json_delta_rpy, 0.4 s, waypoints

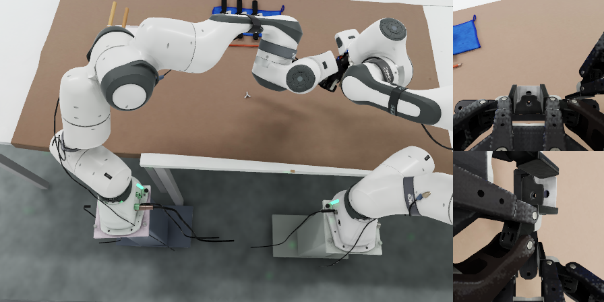R 365 -277 150, 18 20 -96, 93 -37 10, 24. L 402 -217 173, 64 -26 -73, -38 -92 -1, 34. Camera -299 25 1114, 37 2 -93, 7 -100 1

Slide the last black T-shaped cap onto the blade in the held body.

{"right": {"position": {"x": 0.0, "y": -0.2, "z": 0.1}, "grip": 0.00}, "left": {"position": {"x": -16.2, "y": 32.2, "z": 27.3}, "rotation": {"roll": -0.1, "pitch": 0.0, "yaw": 0.1}, "grip": 0.18}}
